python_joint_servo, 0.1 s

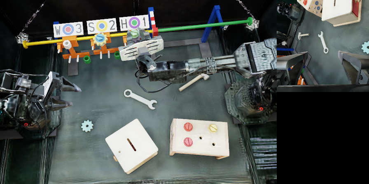R joints -1 16 -7 -73 73 -85, 206 19 312, 92 23 -32, 23 -97 -1, 25. L joints -4 -62 53 -1 47 62, -10 243 251, -7 -78 -62, -43 58 -69, 62. Camera -309 23 1003, 37 -1 -93, -6 -100 -2
right.servo_j([-0.025, 0.274, -0.128, -1.270, 1.281, -1.479])
right.gripper.move(0.025)
left.servo_j([-0.066, -1.084, 0.929, -0.014, 0.823, 1.085])
left.gripper.move(0.062)

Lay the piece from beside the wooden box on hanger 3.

right.gripper.move(0.038)
left.gripper.move(0.063)
